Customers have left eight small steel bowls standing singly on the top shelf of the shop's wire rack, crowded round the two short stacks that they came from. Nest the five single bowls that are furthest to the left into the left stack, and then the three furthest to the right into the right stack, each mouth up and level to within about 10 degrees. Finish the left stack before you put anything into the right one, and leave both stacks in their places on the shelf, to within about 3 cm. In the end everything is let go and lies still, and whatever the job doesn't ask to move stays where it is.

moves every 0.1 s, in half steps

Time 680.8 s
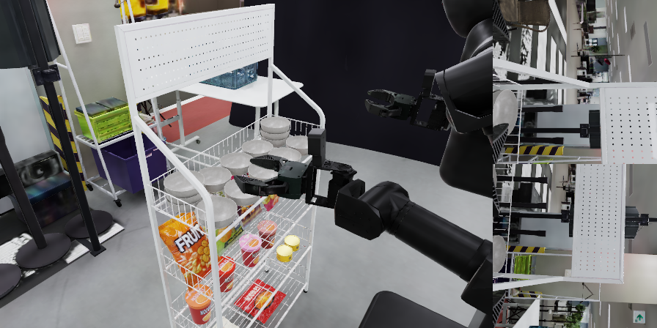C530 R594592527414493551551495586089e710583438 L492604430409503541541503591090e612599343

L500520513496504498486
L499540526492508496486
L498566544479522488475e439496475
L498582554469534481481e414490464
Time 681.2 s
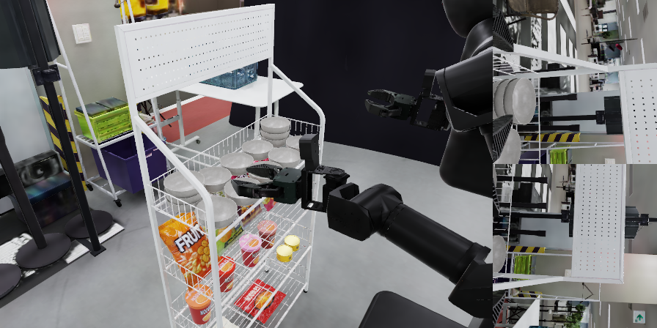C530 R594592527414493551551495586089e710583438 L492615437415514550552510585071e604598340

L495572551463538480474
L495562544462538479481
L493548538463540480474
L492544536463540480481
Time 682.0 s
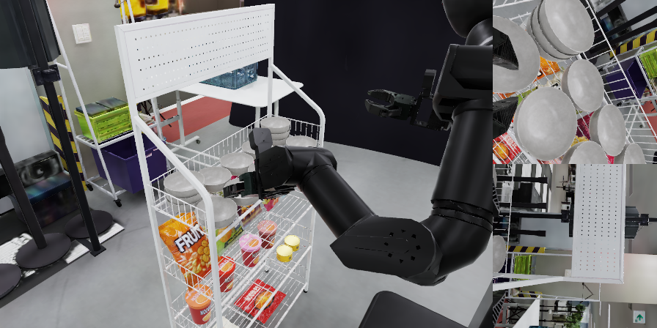C530 R594592527414493551551495586089e710583438 L491640453461566564592520535035e561590342

L497528520488512494500
L495506504
hold
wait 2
L503516498
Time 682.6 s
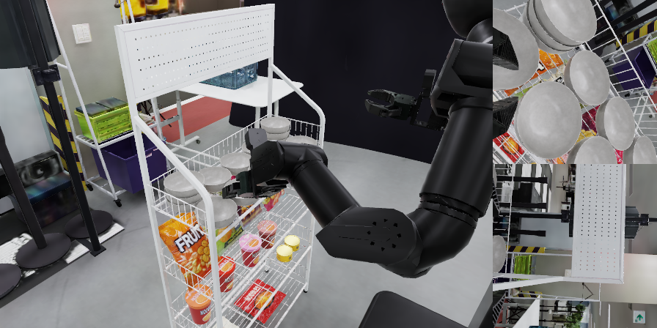C530 R594592527414493551551495586089e710583438 L491643455464569563593520531034e556589345

L505528496
L505536496
L500534497
L496536498
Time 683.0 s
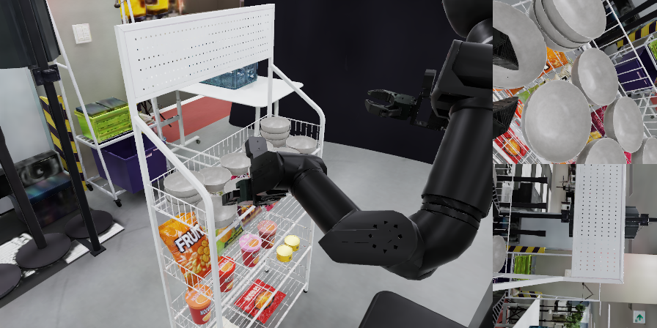C530 R594592527414493551551495586089e710583438 L490648454464569563593520532034e558590345

L497540500
L500530500
L501516502
L501506502499500498466
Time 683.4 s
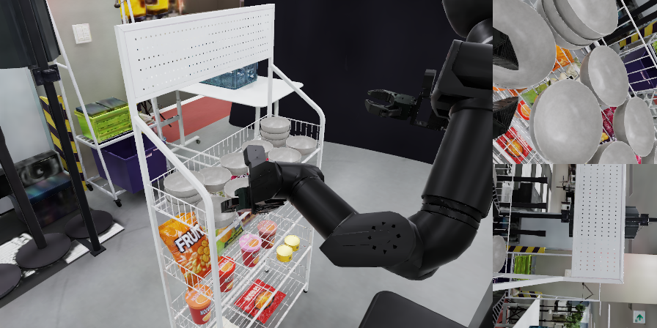C530 R594592527414493551551495586089e710583438 L490654453464569562593520532030e558591346

L502502503499502498466
L501498504502502499476
L504502502502500499484
L502502499500500500485
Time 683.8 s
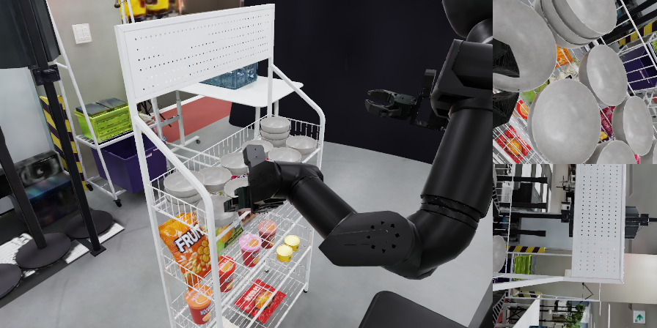C530 R594592527414493551551495586089e710583438 L490653454464569563593519531016e558591346

L503502500500500500485
L507484500
L512466499
L513438500
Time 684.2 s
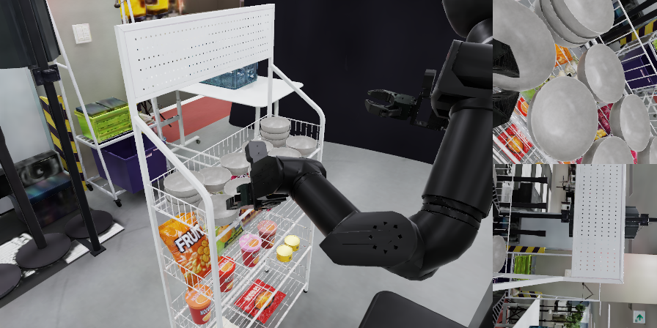C530 R594592527414493551551495586089e710583438 L492650453465570562593519531016e558590345

L514422502
L506412511
L495408516
L464412532
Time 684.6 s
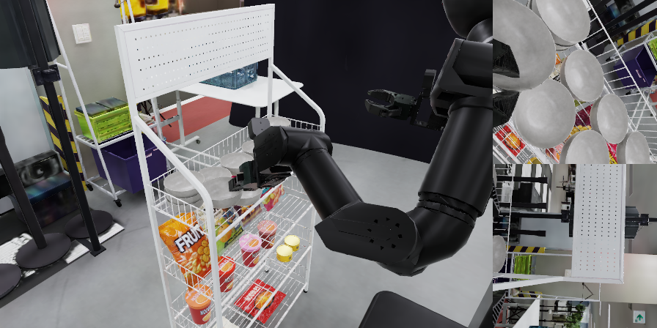C530 R594592527414493551551495586089e710583438 L492634455465570562593519531016e554588346

L441422541
L424444551
L414464559
L408488560
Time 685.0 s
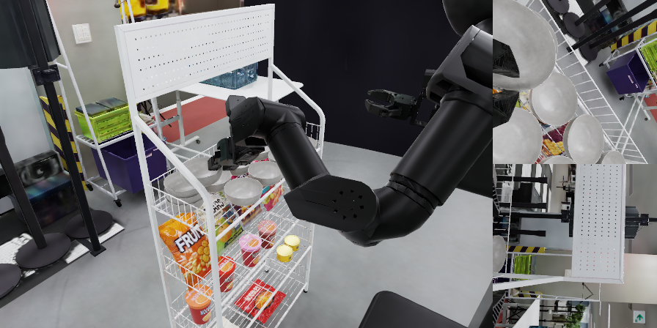C530 R594592527414493551551495586089e710583438 L477624465464569563593519531016e543584358

L408502560
L435520543
L460528527
L484520512
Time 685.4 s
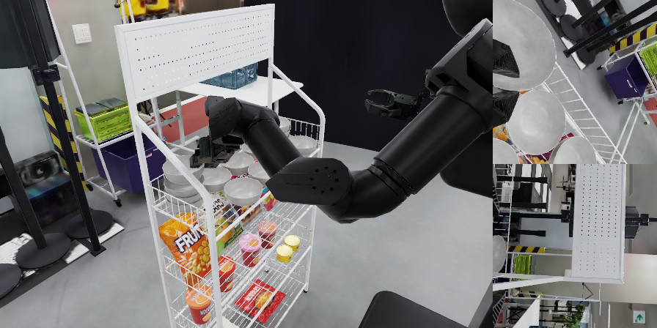C530 R594592527414493551551495586089e710583438 L465628472464569562593519532016e538582368

L496504505
L499494506
L499494506
L501494504
L501496504
L501496504
L501496504
L501496504
L501496504
L501498504
hold
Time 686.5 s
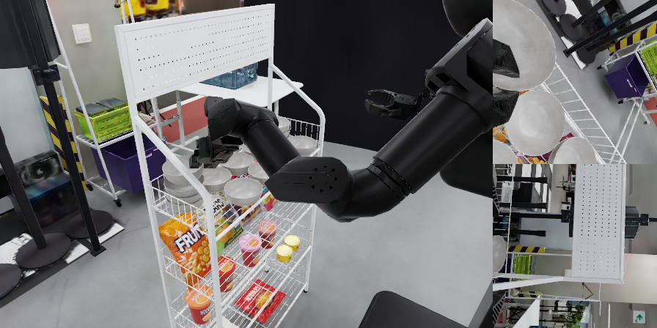C530 R594592527414493551551495586089e710583438 L464628473464569563593519531015e538582369

hold
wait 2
L496512495499500506490
L494526492500500510490
L500538490
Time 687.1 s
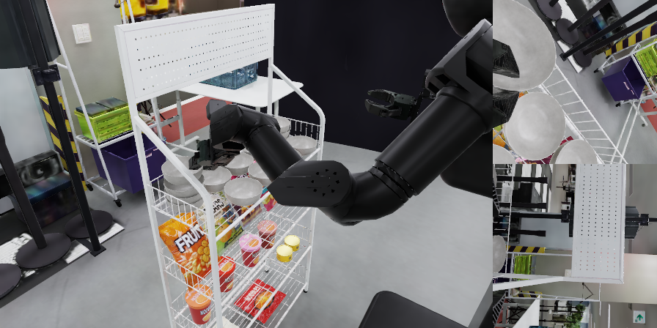C530 R594592527414493551551495586089e710583438 L464631473462567563592523531015e539583368

L500538490
L498524494
L500518497
L500510500500500500520
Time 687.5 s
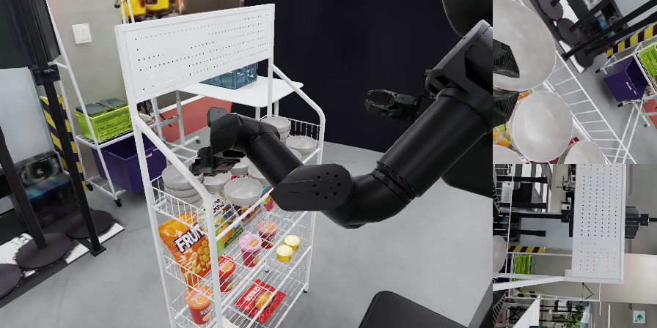C530 R594592527414493551551495586089e710583438 L464635472462567563592523531016e540584368

L500506497500500500520
L500504497498500501517
L500506497497500500507
L500504497
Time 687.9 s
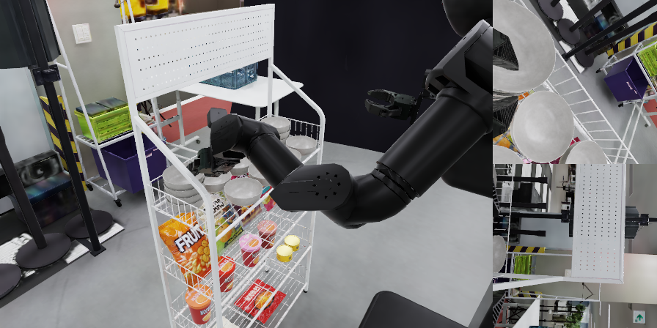C530 R594592527414493551551495586089e710583438 L463635472461567563592524531033e540584368

hold
L500504497
L500504497
L510484500
L518464501
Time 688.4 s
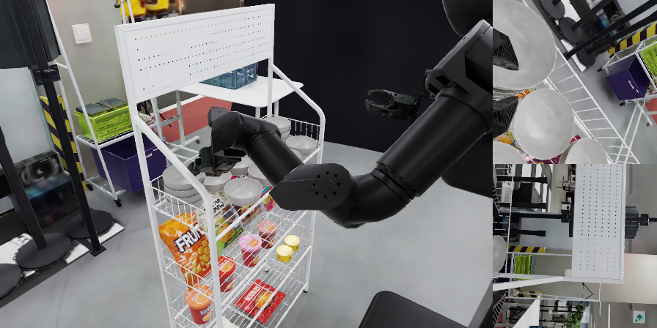C530 R594592527414493551551495586089e710583438 L465634472462568563592523531033e540584368

L532454506
L544458505
L574494513500500497500
L592524517
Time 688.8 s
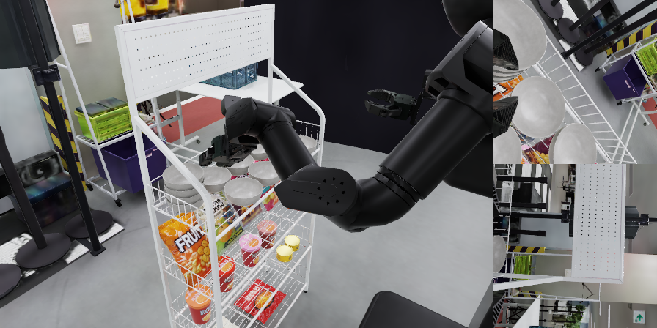C530 R594592527414493551551495586089e710583438 L473627474461568562592524532033e541585366

L617550523501502494500
L624556523501502494500
L625558522
L621558520499500496500
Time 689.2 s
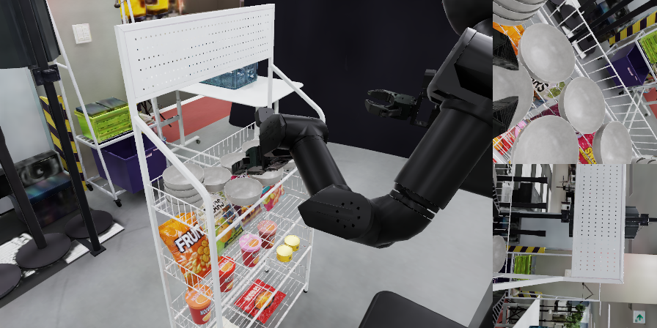C530 R594592527414493551551495586089e710583438 L499639479463569563593521532033e553596366

L593548516
L564536510
L528518501
L514508502
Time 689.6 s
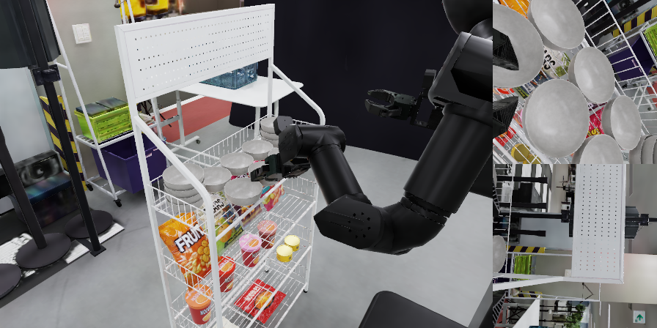C530 R594592527414493551551495586089e710583438 L511645481465570562593520531033e560600367

L500500500
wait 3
L497516500
L494532499
L495544494
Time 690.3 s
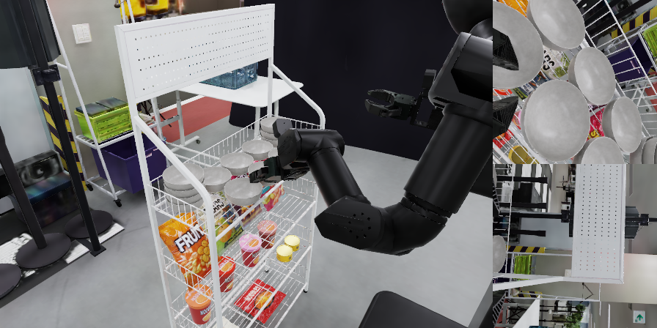C530 R594592527414493551551495586089e710583438 L509648482464569563593520531033e560600367

L497544492
L497532492
L500522493
L499512496499500498467
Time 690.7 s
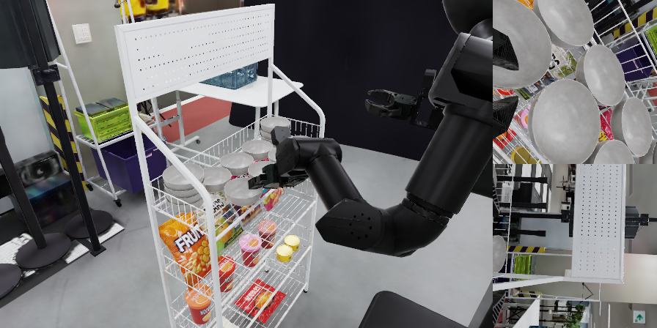C530 R594592527414493551551495586089e710583438 L509653481464569563593520532029e561600366

L502508496499500498467
L502504496500500500476
L503504498500500500486
L502504496499500498486
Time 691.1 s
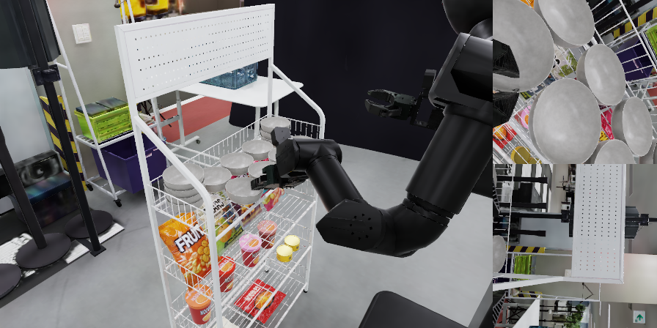C530 R594592527414493551551495586089e710583438 L509653481464569563593520532015e561600366

L500504497499500498486
L498486494
L494466489
L476426488
L463400487
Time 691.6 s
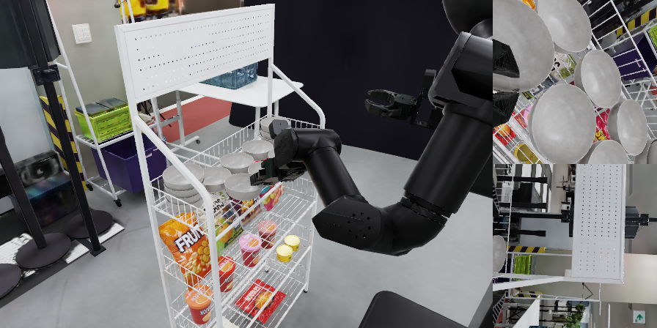C530 R594592527414493551551495586089e710583438 L508648479466571562593518531015e559599366

L444386489
L437386489
L423400490
L418414491
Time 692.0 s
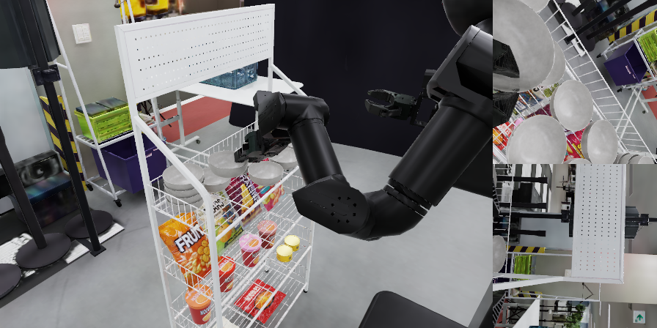C530 R594592527414493551551495586089e710583438 L495624477465570563593518531015e548591368

L406444487
L396460487
L388488483
L387504484e459448498
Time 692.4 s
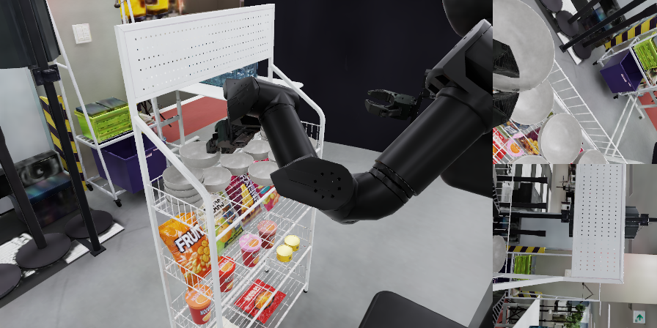C530 R594592527414493551551495586089e710583438 L474618475465569564593519531015e538582368

L415522483e473466500
L442526486
L476518495
L490504497
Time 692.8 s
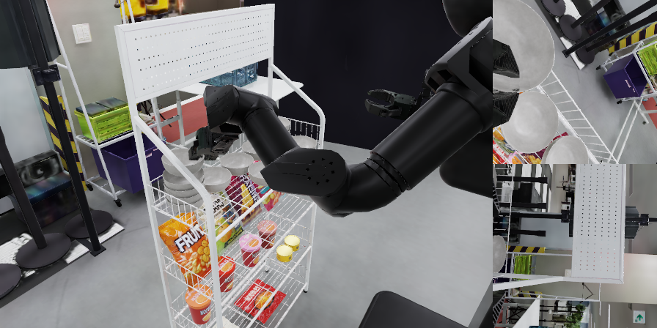C530 R594592527414493551551495586089e710583438 L465622473465570563593519532015e535578369

hold
hold
hold
L496512501503500500490
L492526499504500499490
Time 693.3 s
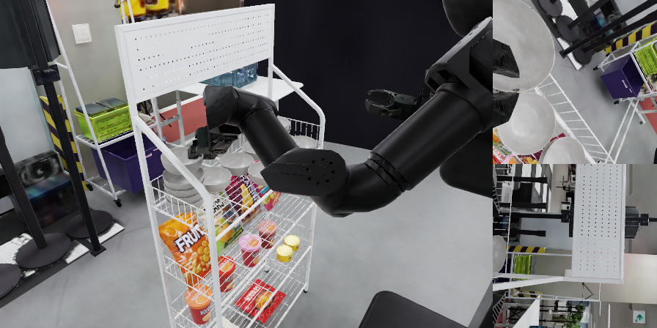C530 R594592527414493551551495586089e710583438 L464622474464568564593519531015e535579369

L496538495
L500536497
L503526500
L503520498
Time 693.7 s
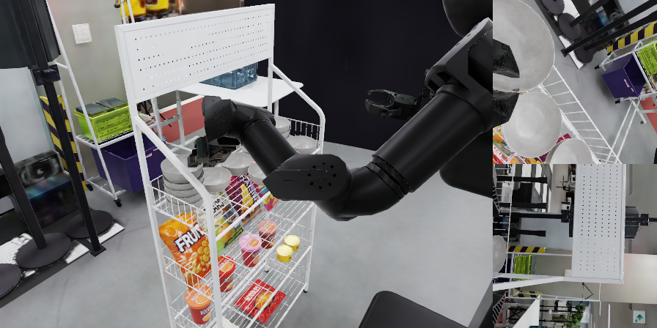C530 R594592527414493551551495586089e710583438 L463628473465568564593518532015e537580368

L502508499500500500520
L502506499500500500520
L502504499500500500517
L502506499499500498507
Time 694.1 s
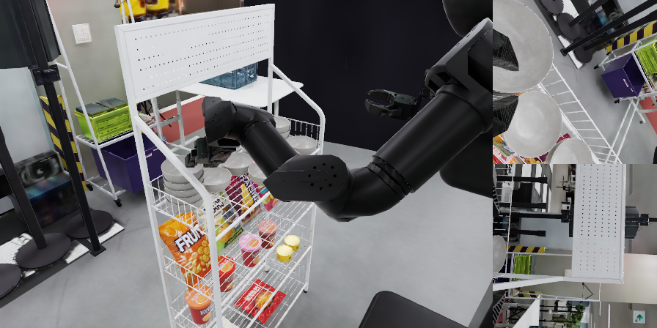C530 R594592527414493551551495586089e710583438 L463628473465568564593518531032e537580368

L500506497
L502504499
hold
hold
L506484505
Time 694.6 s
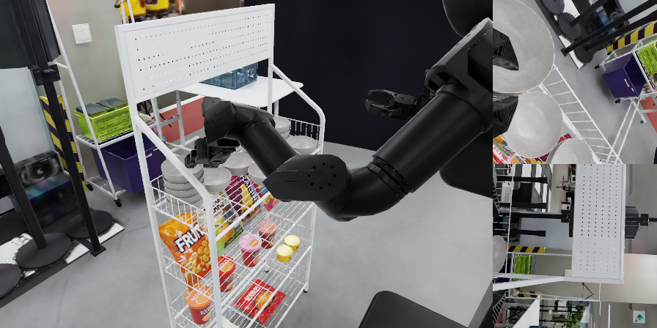C530 R594592527414493551551495586089e710583438 L464628473465569564593518531033e537580369

L511466512
L521454532
L529456543
L543488555
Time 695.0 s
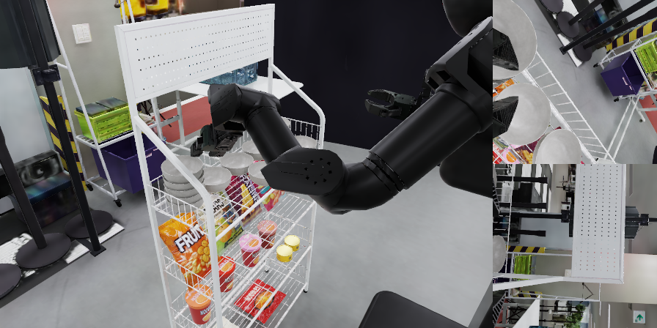C530 R594592527414493551551495586089e710583438 L468621479465568564593518532033e536580373

L547518557
L554560557497500500500
L553580555
L554596557
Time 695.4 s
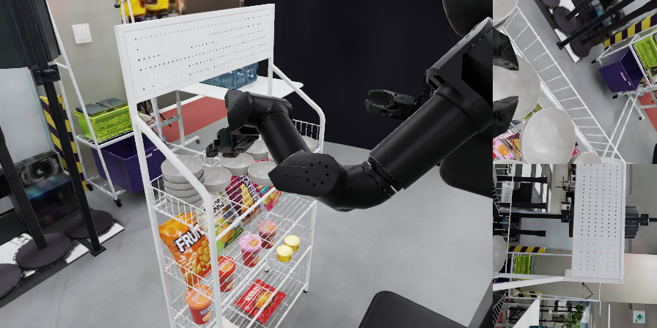C530 R594592527414493551551495586089e710583438 L478631492464568564593519532033e541586381

L550600555497500500500
L542582541
L533560528
L510530510
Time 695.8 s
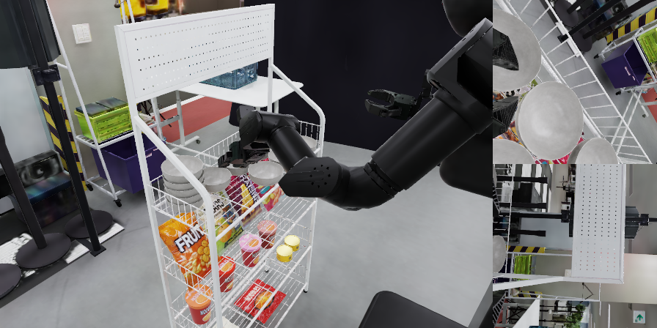C530 R594592527414493551551495586089e710583438 L484644500464569563593520531033e546590388

L507516502
L500506497
hold
hold
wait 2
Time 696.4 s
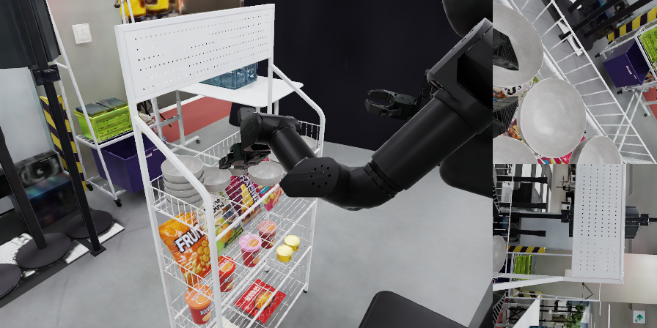C530 R594592527414493551551495586089e710583438 L485646500464569563593519531033e546591388

hold
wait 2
L496514498
L493528498
L494542495
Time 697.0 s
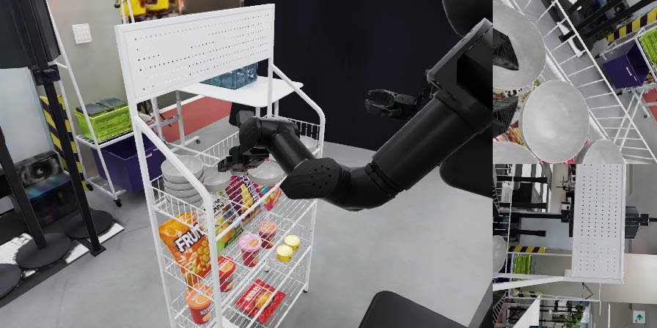C530 R594592527414493551551495586089e710583438 L484648500464569563593520532033e546591388

L496542495
L499530496
L500518497
L501508502499502498467
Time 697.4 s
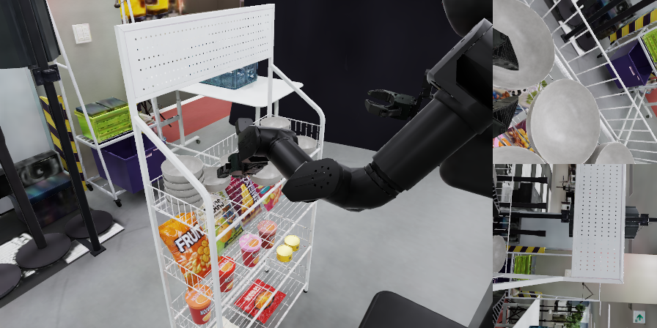C530 R594592527414493551551495586089e710583438 L483654499464569563593520532033e547592389

L502504499499502498467
L498498501500500500476
L498498501500500500483
L500498500500500500483
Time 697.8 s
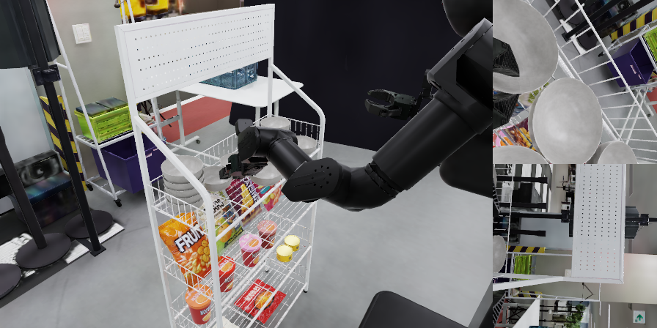C530 R594592527414493551551495586089e710583438 L484655499465569563593519531018e547592389

L500498500500500500483
L504474502
L510452503
L510418507
L510400507
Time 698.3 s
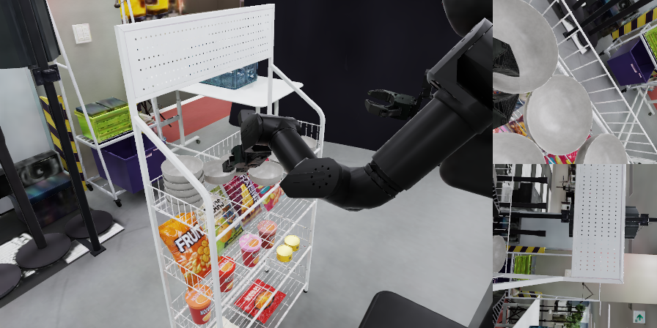C530 R594592527414493551551495586089e710583438 L487645499466571562593518531018e546590388

L506378508
L501372502
L478374484
L462382469
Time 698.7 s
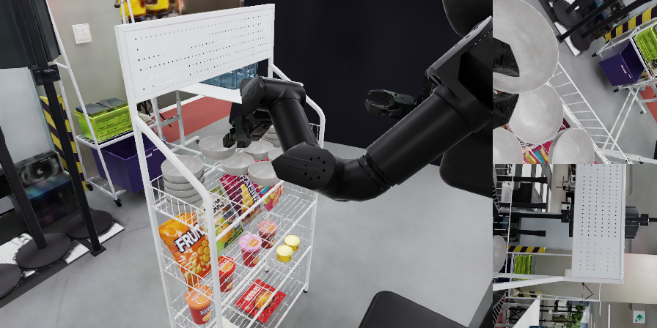C530 R594592527414493551551495586089e710583438 L486622498466570562593518531018e541585388

L437410442
L431432429
L416468410
L416486406
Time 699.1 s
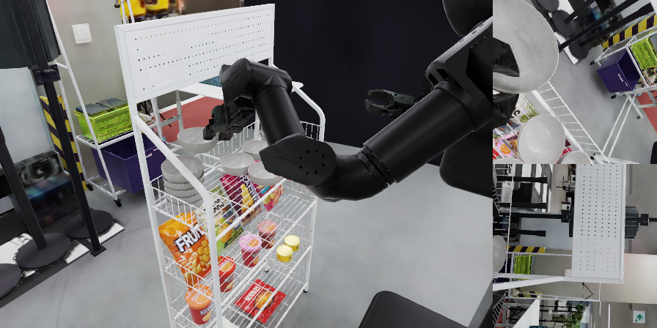C530 R594592527414493551551495586089e710583438 L472611483465569563593519530018e534578377

L432512421
L455526446
L483520477
L493508488
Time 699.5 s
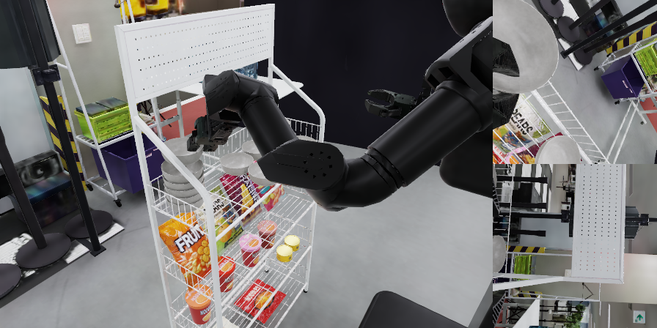C530 R594592527414493551551495586089e710583438 L464615473465569563593519531018e533576369

hold
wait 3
L494514495500500497490
L490528490502500496490
L492538489
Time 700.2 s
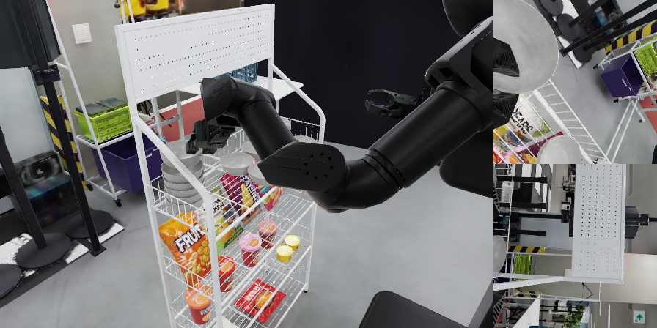C530 R594592527414493551551495586089e710583438 L463618473466569564593517531018e534576369

L498536494
L500524500
L500516500
L500506500500500500517
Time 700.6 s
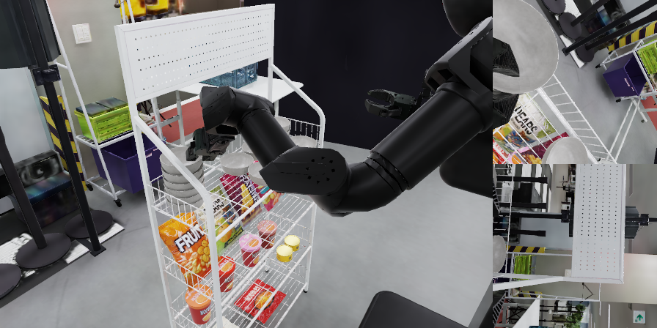C530 R594592527414493551551495586089e710583438 L463622472466569563593517531018e535578368

L500504500500500500517
L498502501500500500515
L500502500500500500507
hold
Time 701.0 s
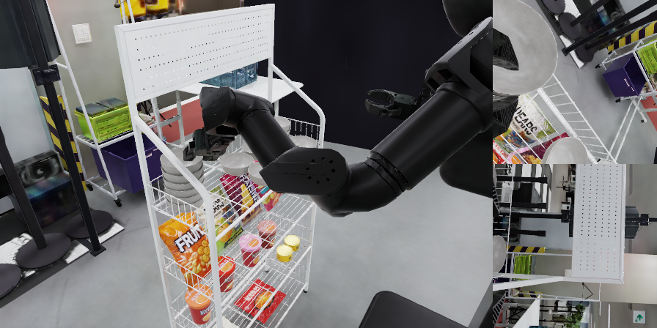C530 R594592527414493551551495586089e710583438 L463622472466569564593517531033e535578368

hold
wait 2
L507482502
L514464505
L528448514
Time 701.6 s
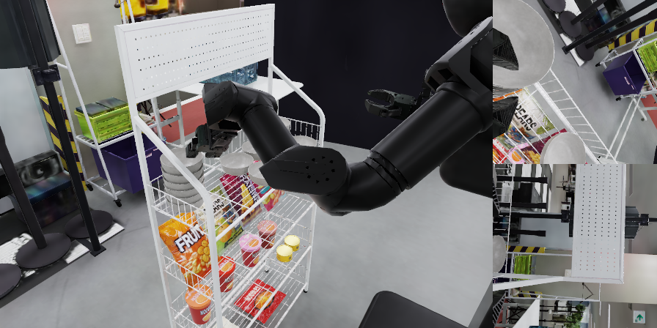C530 R594592527414493551551495586089e710583438 L466618473466570563594517531034e535578368

L541444522501502502500
L571474542501508502500
L587504550501510502500
L610544555500512500500
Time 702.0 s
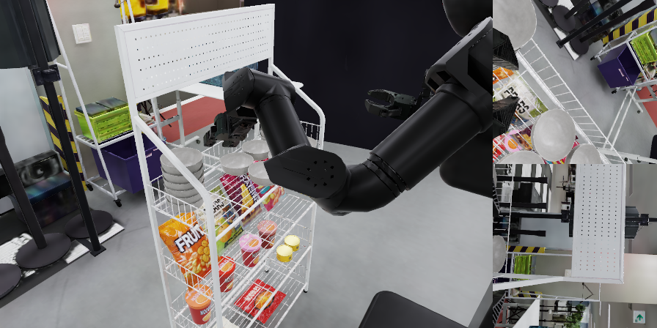C530 R594592527414493551551495586089e710583438 L480615480468569565595518527034e537581371

L614562557498512501500
L621572560497512500500
L618568559500510500500
L617568558500510500500
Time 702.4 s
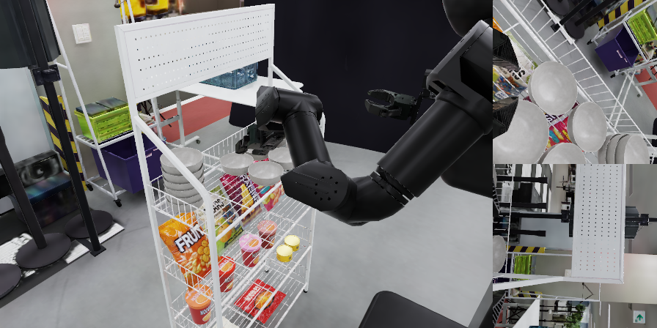C530 R594592527414493551551495586089e710583438 L503629492472569567596519520034e545590376

L619570557499510498500
L614570557499508498500
L610570555499506498500
L586556539
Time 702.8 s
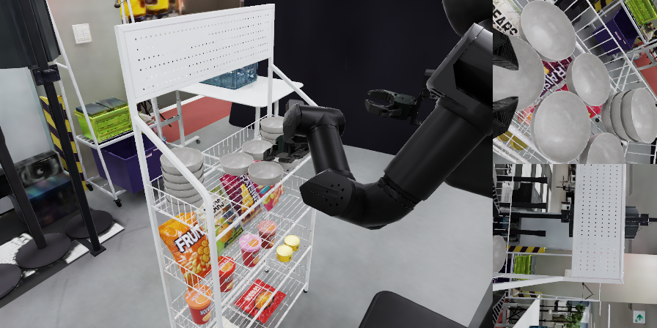C530 R594592527414493551551495586089e710583438 L525642504476569568597519515034e554598383

L562540526
L524520512
L511510504e497498500
hold
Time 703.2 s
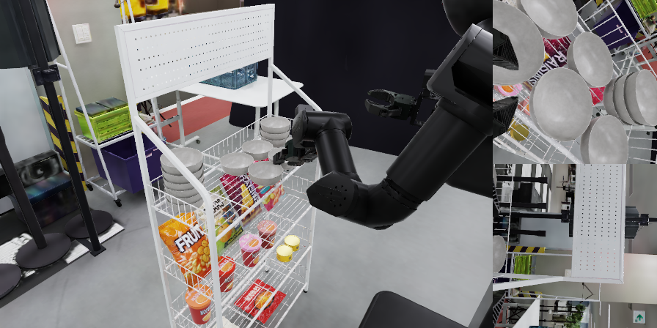C530 R594592527414493551551495586089e710583438 L531645506477570568597518515034e558600385

L494500499
L494500499
L494500499
hold
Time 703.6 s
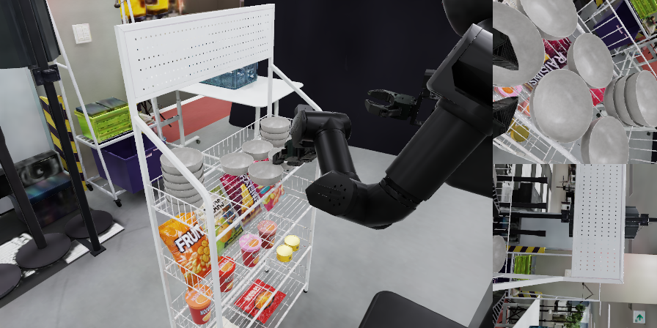C530 R594592527414493551551495586089e710583438 L531645506476570568597519515034e557599385

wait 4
L497514500501502502500
L492530499
L494542495
L496542495
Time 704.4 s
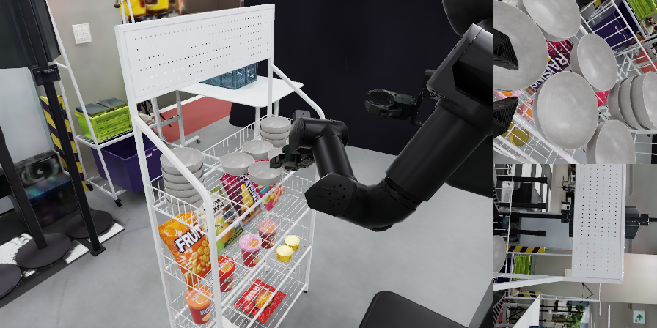C530 R594592527414493551551495586089e710583438 L528650507476568569597520515034e557599383

L500530497
L500520497
L503510498499500498466
L504506499499500498466
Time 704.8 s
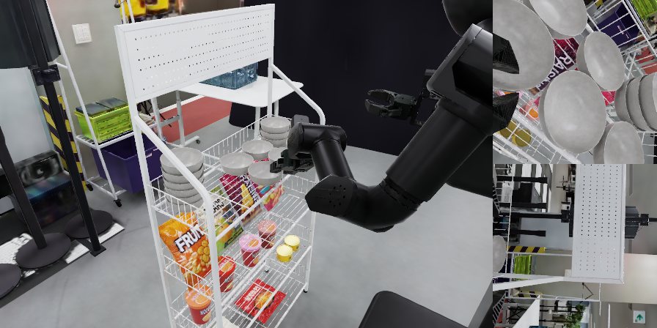C530 R594592527414493551551495586089e710583438 L528653506476569568597520515021e557599383

L504504499499500498476
L506504501499500498484
L506504501499500498484
L504504499499500498484
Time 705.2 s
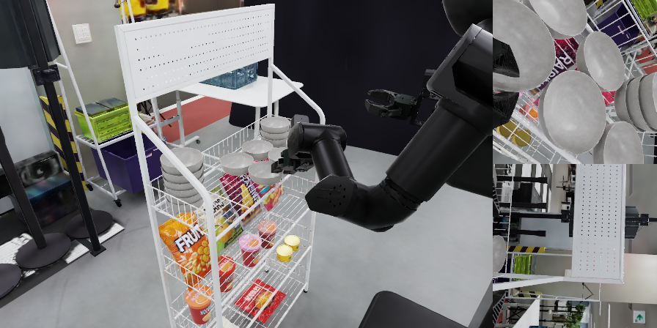C530 R594592527414493551551495586089e710583438 L528653506476569568597520515017e557599383

L502486493
L500468487
L483436480
L465412473501500502486
